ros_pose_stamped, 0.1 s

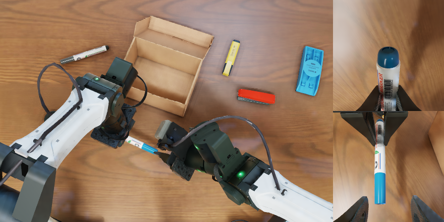R 208 5 112, 37 69 -62, 88 -47 0, 41. L 246 106 76, -7 -11 -99, 89 -45 -2, 14. Camera 22 23 914, 32 -3 -95, -3 -100 3
right_pose: {position: {x: 0.2078, y: 0.0053, z: 0.1120}, orientation: {x: -0.773, y: -0.462, z: -0.372, w: 0.224}}
right_gripper: {position: 0.0406}
left_pose: {position: {x: 0.2455, y: 0.1058, z: 0.0763}, orientation: {x: 0.848, y: 0.525, z: -0.061, w: 0.029}}
left_gripper: {position: 0.0143}

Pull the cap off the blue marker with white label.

right_pose: {position: {x: 0.1992, y: 0.0016, z: 0.1054}, orientation: {x: -0.767, y: -0.474, z: -0.368, w: 0.226}}
right_gripper: {position: 0.0396}
left_pose: {position: {x: 0.2458, y: 0.1058, z: 0.0763}, orientation: {x: 0.848, y: 0.525, z: -0.061, w: 0.029}}
left_gripper: {position: 0.0002}
